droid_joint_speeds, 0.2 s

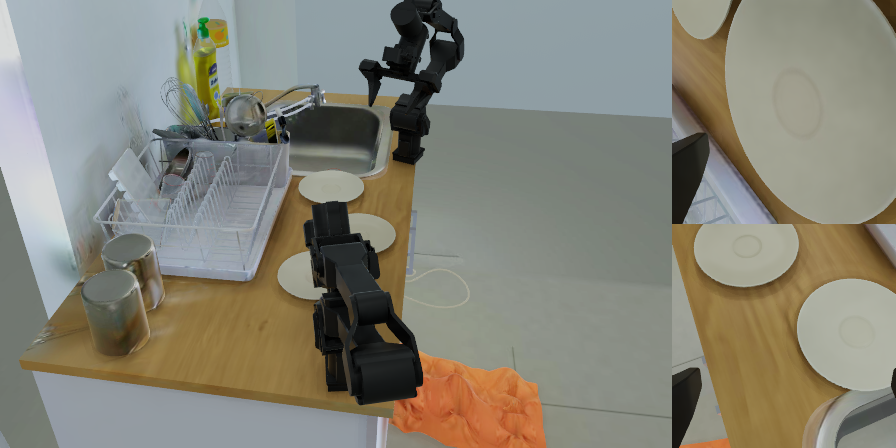R joints 1 19 45 -72 1 1, 38 -261 193, 20 66 -73, 96 -29 0, 86. L joints 8 25 5 -22 -1 89, 86 193 46, 31 -68 -67, -28 61 -75, 86. Camera -149 1124 794, 18 -81 -55, -98 -22 0

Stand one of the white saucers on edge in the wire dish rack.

[0.00, 0.00, 0.00, 0.00, 0.00, 0.00, 0.00, 0.05, -0.05, -0.03, 0.06, 0.04, 0.01, 0.00]
